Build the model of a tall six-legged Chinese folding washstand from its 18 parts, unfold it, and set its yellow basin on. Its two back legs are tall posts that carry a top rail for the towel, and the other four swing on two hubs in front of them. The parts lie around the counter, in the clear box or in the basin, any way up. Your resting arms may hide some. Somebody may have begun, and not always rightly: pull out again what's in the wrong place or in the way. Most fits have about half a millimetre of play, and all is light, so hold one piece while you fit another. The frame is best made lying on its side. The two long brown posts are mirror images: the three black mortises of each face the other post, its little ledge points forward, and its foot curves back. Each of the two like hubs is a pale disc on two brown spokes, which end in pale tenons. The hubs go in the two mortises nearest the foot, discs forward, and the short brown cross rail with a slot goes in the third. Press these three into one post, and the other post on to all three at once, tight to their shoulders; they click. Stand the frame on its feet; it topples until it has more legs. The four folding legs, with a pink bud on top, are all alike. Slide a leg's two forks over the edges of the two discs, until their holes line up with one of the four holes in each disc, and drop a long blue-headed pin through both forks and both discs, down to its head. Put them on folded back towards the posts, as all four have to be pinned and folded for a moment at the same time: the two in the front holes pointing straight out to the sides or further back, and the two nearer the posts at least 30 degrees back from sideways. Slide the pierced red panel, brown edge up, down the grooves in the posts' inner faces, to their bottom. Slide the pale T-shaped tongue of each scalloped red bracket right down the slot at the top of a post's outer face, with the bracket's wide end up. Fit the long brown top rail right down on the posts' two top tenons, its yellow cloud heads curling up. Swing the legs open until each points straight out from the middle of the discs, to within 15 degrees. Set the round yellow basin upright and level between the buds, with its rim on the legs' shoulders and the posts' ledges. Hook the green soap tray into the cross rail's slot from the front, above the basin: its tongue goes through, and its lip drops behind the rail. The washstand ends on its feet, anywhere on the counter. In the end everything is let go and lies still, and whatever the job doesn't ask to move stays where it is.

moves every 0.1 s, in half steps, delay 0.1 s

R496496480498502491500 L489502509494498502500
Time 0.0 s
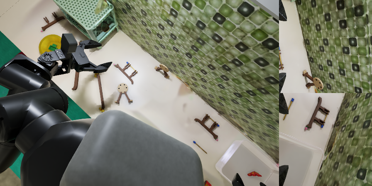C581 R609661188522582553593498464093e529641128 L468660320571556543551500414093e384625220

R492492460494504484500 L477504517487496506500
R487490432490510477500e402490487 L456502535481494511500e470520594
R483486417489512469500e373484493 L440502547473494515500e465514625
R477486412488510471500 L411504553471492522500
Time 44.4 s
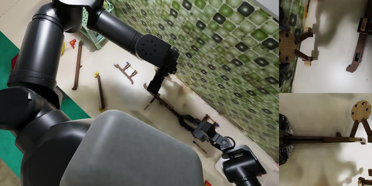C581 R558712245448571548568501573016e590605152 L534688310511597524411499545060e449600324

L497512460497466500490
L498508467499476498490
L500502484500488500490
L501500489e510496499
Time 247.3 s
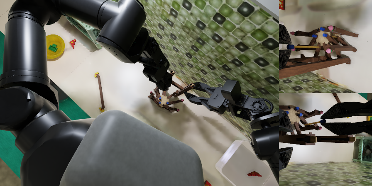C581 R552659277443571542559499581029e597591167 L532655278544584469557501582009e433591327

R497504500
R500502500498500501471
R500502500498500501471
R500502500498500501479
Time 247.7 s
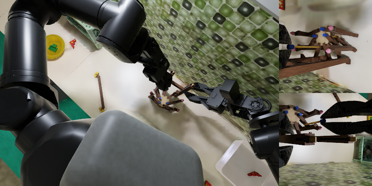C581 R552660277443571541559500581019e597591168 L532655278544584469557501582009e433591327

R498502501500500500485
R498502501500500500485
R500502500500500500485
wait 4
L498500491
L496500483
L497504460501504502492
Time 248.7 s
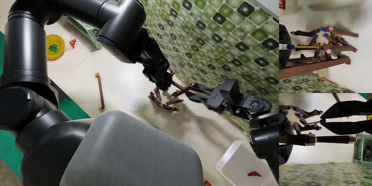C581 R552660277443571541558500581016e597591168 L532655277544584469556501583009e434591327

L503508442501504504492
L508514433500506506492
L513518436501506504492
L508520454501504504492
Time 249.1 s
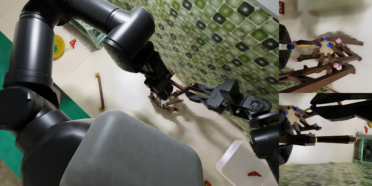C581 R551660277443571541558500581016e597591168 L533657267542586469558501581009e442593326

L504520468
L501514489e513496500
L499506493e504492502
hold
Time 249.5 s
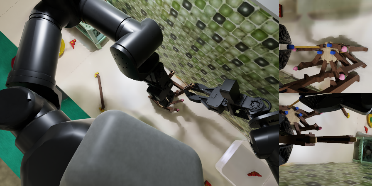C581 R551660277443571541558500581016e597591168 L534660262540586469559502580009e447594326

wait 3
L496504498
L493506498
L490508498500498497492
L489510496
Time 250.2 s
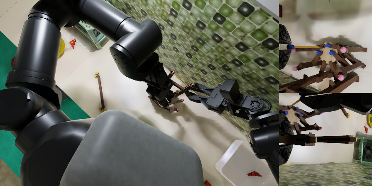C581 R551660277442571541558500581016e597591168 L533660262540586469559501581009e447593326

L489508496
L496504498
hold
hold
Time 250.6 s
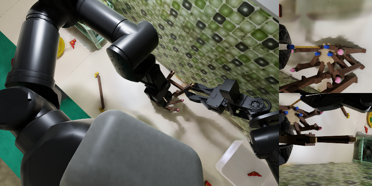C581 R551660277442571541558500581016e597591168 L532661261541586470559501581009e445594326

hold
L499506498
L499508498
L499510498
L499510498
L497510497
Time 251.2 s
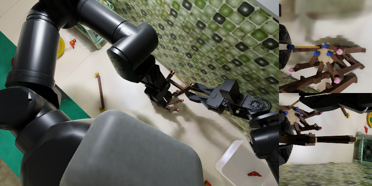C581 R551660277442571541558500581016e597591168 L532663261541586470558501581009e445595326

L497510497
L499508498
L499506498
L499506498
